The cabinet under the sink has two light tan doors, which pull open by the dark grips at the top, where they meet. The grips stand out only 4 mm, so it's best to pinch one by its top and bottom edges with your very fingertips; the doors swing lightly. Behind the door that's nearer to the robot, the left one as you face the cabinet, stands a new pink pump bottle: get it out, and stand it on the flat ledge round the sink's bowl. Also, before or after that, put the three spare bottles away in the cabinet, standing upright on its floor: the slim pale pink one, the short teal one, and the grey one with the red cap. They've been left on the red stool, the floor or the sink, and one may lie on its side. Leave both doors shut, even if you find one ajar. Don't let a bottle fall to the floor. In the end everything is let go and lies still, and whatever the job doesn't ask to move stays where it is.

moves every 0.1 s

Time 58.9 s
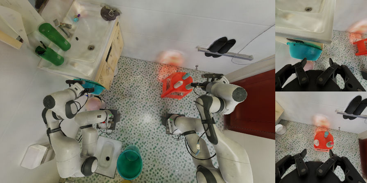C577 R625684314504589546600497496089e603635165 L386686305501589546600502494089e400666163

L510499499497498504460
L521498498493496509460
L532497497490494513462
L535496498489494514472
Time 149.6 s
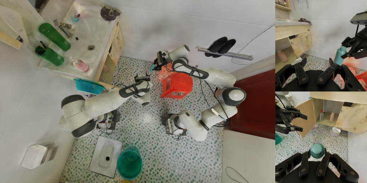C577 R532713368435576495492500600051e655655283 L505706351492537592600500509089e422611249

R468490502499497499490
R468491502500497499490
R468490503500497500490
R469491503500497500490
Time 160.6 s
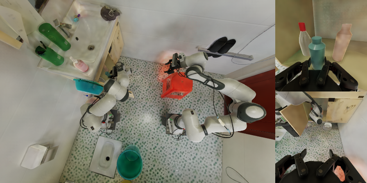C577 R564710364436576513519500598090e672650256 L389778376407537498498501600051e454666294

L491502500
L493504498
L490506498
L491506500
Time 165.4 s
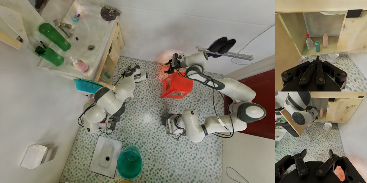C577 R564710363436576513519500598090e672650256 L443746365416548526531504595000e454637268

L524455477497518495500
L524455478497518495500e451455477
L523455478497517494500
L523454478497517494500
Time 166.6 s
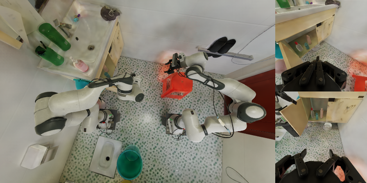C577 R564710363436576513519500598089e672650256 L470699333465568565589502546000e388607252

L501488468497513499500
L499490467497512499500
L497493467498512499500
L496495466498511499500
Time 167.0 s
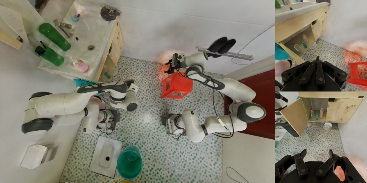C577 R564710363436576513519500598089e672650256 L470695319479571567596501529000e372611253

L495497465497511499500
L495497465497511500500
L495497466497511500500
L495500465497511500500
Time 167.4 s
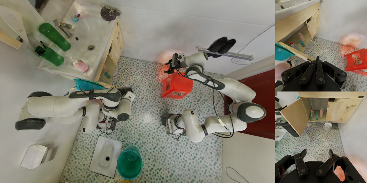C577 R564710363436576513519500598089e672650256 L469694303493574567600501510000e357617255

L495504466497511500500
L495514471498510500500
L496522476498508500500
L498516488498504500500
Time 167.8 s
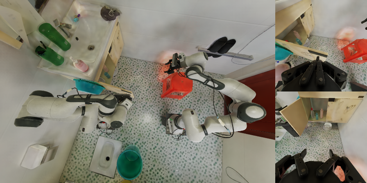C577 R564710363436576513519500598089e672650256 L468700292502576565600501496000e350622257

L499515496
L500516500
L501522499500501500500
L501514500
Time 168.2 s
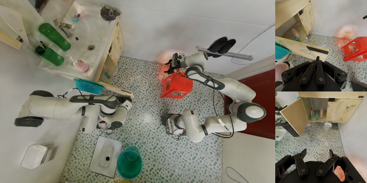C577 R564710363436576513519500598089e672650256 L468707291503576564600501495000e351621257

L501509502
L500509502
L501510502
L501508502
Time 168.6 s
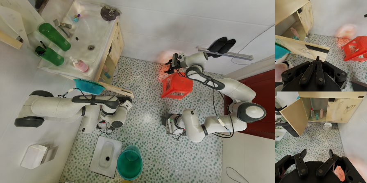C577 R564710363436576513519500598089e672650256 L468710291503576564600501495000e352621257

L501506502
L500507501
L500508501
L501506502
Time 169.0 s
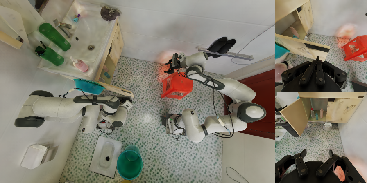C577 R564710363436576513519500598089e672650256 L468714291503576564600500495000e353620257

L501503502
L501500502e501500505
L500499502e500501505
hold
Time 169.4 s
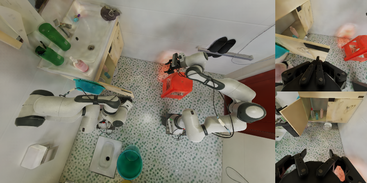C577 R564710363436576513519500598089e672650256 L468714291503576564600500495000e354620258

hold
hold
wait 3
L504500512501498500500
L508501525501497500500
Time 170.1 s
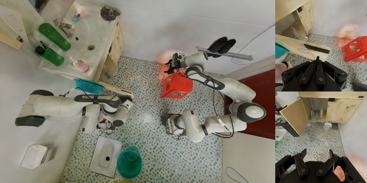C577 R564710363436576513519500598089e672650256 L468714293503576565600500496000e354619258

L512502535502496500500
L513503534502496500500
L511501535503495500500
L511502535503495500500
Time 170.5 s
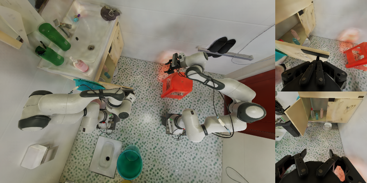C577 R564710363436576513519500598089e672650256 L472714308497574567600501503000e366613256

L509501536503494500500
L508501536503494500500
L506501537504493500500
L504502537504493500500
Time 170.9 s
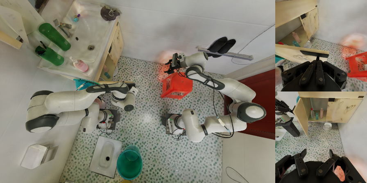C577 R564710363436576513519500598089e672650256 L474714321491571570599501512000e376610255

L502502536504493500500
L502500536503494500500
L499500537503494501500
L498501537504493501500
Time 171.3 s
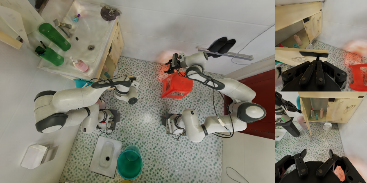C577 R564710363436576513519500598089e672650256 L473714338482567572597501523000e388608255

L496502536504493501500
L495502535504493501500
L492501535503493501500
L491500536503493501500
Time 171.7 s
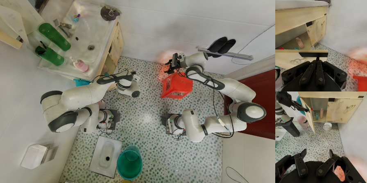C577 R564710363436576513519500598089e672650256 L471714350475563573595501532000e398607255

L490501534503494501500
L489502534503494501500
L487502532503493501500
L486501533504493501500
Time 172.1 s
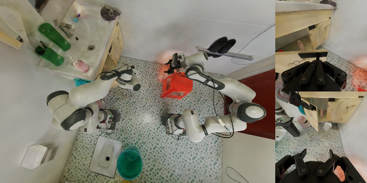C577 R564710363436576513519500598089e672650256 L465714364466560573591501541000e408608256

L484501531503493501500
L483502531503493501500
L481501531503493502500
L481501530503493502500
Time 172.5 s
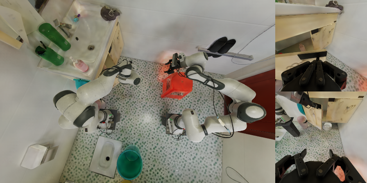C577 R564710363436576513519500598089e672650256 L456714378456555571586501552000e418611258

L479501527503493502500
L477501527503493502500
L476501526503493502500
L476502525503493502500
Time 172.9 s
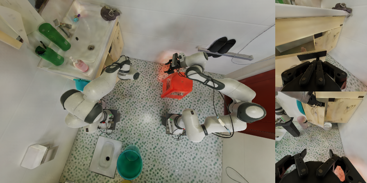C577 R564710363436576513519500598089e672650256 L446713388447550569580501560000e425614261

L475502524503494502500
L473501523503494502500
L472501521502493502500
L471501520502493502500
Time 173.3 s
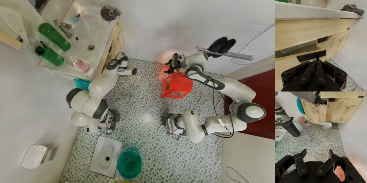C577 R564710363436576513519500598089e672650256 L434713397439546565573501568000e430617264

L471501519503493502500
L472501517503494502500
L484501510501496502500
L487502508501497501500
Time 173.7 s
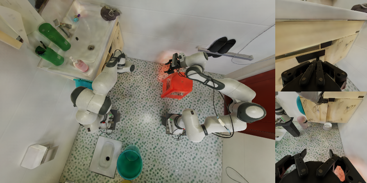C577 R564710363436576513519500598089e672650256 L424713402433543561568501573000e433621268

L486501507501496501500
L485501507501497501500
L488501506501498501500
L492501504501498501500
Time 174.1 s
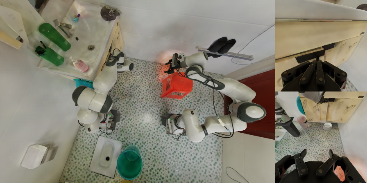C577 R564710363436576513519500598089e672650256 L420713404431542559565501576000e434622270

L489501505501498501500
L494501504
L496501503501499500500
L495500502
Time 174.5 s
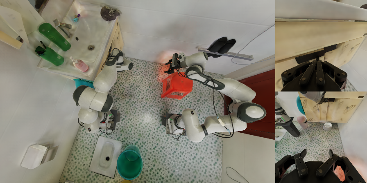C577 R564710364436576513519500598089e672650256 L416713406429540558563500577000e435623271

L493501503501498501500
L492501504
L493501504501498501500
L496501502
